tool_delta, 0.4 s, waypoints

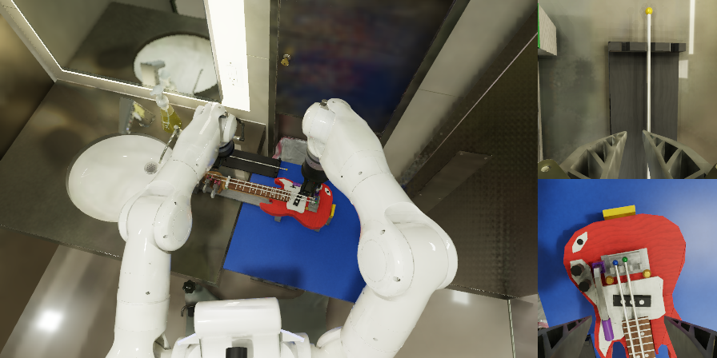R 138 871 415, 0 100 0, -42 0 -91, 46. L -133 1008 591, -2 96 26, 25 -25 94, 15. Camera 1083, 1 90 44, 100 -1 0

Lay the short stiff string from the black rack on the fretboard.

R500500500500500500501 L528515524496503499501
